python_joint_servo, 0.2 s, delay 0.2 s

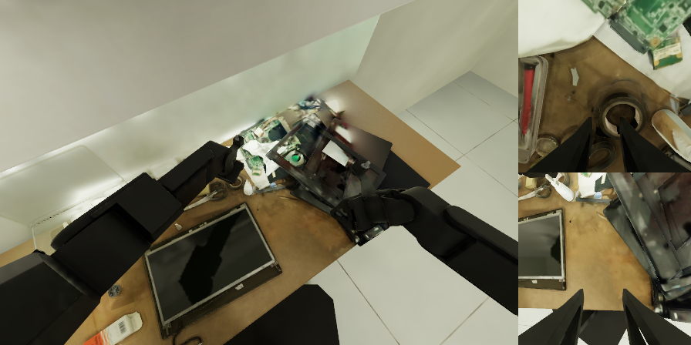R joints -4 43 39 -109 -57 -13 52, 415 -171 164, 26 45 -85, 40 -86 -33, 39. L joints 30 -11 -46 52 31 0 -59, 586 121 34, 17 -9 -98, -45 -89 0, 28. Torso joints 0. Base. Camera 217 26 694, 50 0 -86, 0 -100 0
right.servo_j([-0.066, 0.752, 0.687, -1.903, -0.992, -0.233, 0.913])
right.gripper.move(0.039)
left.servo_j([0.531, -0.198, -0.803, 0.900, 0.544, 0.006, -1.028])
left.gripper.move(0.028)
torso.move(0.000)
base.move(0.000, 0.000, 0.000)

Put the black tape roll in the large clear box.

right.gripper.move(0.040)
left.servo_j([0.548, -0.169, -0.811, 0.802, 0.542, -0.019, -0.972])
left.gripper.move(0.029)
